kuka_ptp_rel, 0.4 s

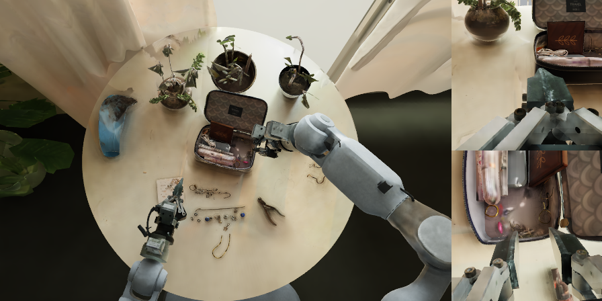R joints 33 62 -79 77 52 -33 -44, 556 21 98, 5 42 -91, 100 -3 4, 31. L joints 100 -69 -30 -128 -15 10 -4, 416 225 98, 95 -12 -27, -13 -99 -1, 0. Camera 269 71 1353, 20 3 -98, 15 -99 0

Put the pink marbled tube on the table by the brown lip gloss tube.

R: PTP_REL {A1 0.36, A2 4.62, A3 -1.09, A4 1.55, A5 9.30, A6 -3.60, A7 8.54}
R: GRIP(31.4)
